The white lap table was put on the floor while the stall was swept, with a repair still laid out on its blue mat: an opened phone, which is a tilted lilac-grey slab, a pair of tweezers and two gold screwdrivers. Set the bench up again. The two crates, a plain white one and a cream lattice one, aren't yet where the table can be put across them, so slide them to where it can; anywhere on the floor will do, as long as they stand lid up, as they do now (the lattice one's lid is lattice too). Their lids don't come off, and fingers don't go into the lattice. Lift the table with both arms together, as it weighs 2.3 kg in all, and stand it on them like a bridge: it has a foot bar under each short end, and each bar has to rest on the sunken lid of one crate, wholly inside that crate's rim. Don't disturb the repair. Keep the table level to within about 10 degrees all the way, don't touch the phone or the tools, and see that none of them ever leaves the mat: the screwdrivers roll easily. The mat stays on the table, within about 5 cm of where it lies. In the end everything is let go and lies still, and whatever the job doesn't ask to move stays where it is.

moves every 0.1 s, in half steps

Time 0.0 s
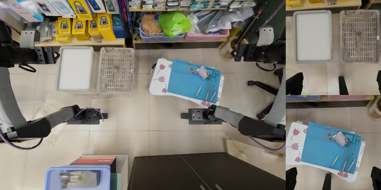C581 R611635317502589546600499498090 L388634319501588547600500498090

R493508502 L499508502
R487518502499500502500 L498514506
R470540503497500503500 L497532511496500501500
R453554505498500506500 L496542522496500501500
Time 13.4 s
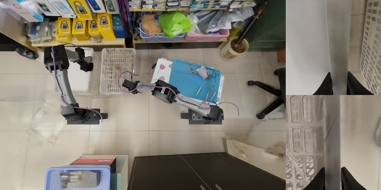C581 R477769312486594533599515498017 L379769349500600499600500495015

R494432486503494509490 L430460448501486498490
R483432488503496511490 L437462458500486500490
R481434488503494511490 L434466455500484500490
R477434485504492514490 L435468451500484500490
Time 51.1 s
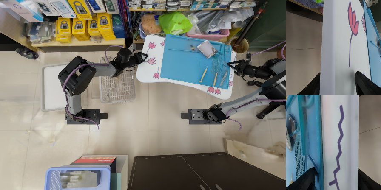C581 R633693326441561552563576482045 L500696345578543545552415492038

R391508536502494507490 L406538478489496509490
R418510530504494507490 L435536478489498509490
R419508532507494506490 L435532478491498508490
R415506533509494505490 L432530477493496508490
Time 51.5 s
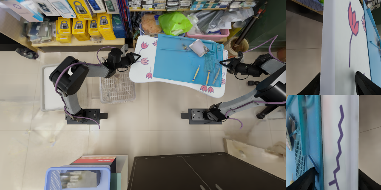C581 R622693329440562550563576482045 L488696345577544546552415494038

R397506536511492505490 L414526474494496507490
R418502536511494505490 L435524478494496507490
R419500538513494506490 L437520481496496505490
R416502537513494504490 L435520480498496506490
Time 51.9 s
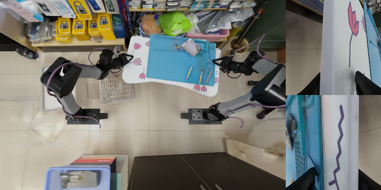C581 R610693331438562548563576484045 L477696343576544548552415496038

R399502538513492506490 L418518475498496506490
R420500536513494506490 L439518480496498505490
R419498538515494507490 L441514482499498504490
R416498537515494505490 L436512483501498502490
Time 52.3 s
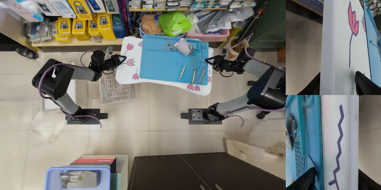C581 R599693333437562547564576485044 L465696342575544550552415497038

R397498538515494505490 L421510476501496502490
R418496536515496505490 L441510480
R419494538517496505490 L444506483
R415490541519496506490 L440504484504498501490
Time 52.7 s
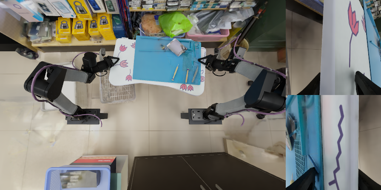C581 R588693334436562545564576486044 L454696340573544552552415498038

R396490542517494507490 L425504479504496501490
R416490537517496507490 L444504479
R416490537517496507490 L448504480
R409488537519496508490 L443502481502498501490
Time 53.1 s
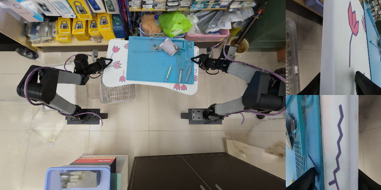C581 R577693335434562543564576488044 L443695338572543554552415499038

R392486539519496508490 L428504474
R412486536519498508490 L449504476
R410486534519498508490 L451504477
R405486532519498508490 L447506476500502500490
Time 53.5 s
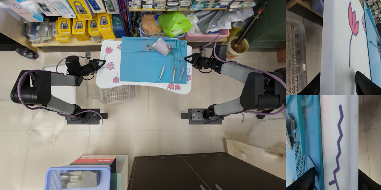C581 R566693336433562541564576490044 L432695336571543556552415500038

R386486531518496510490 L431506467501500498490
R405488530520498510490 L453506469
R403490529520498510490 L455506470
R398490532520498510490 L453508467
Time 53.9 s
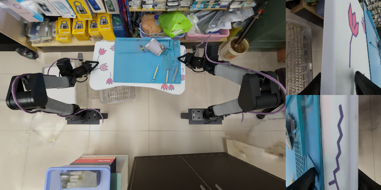C581 R555692336433562540565576491044 L421694333569542558552414501037

R382492531520496510490 L439510459497506495490
R398492532519496512490 L461510463497508495490
R395490535519496512490 L463508464498508493490
R390486538521496513490 L460502465500508492490
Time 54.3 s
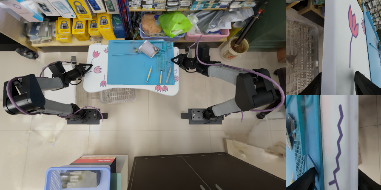C581 R545693334432563537565575491044 L411696329567543560551414504036

R373478541526496512490 L449498462503510490490
R389476544528496512490 L467492469505512491490
R387474541527498514490 L471486470506512487490
R382478538525498514490 L470488468507510483490
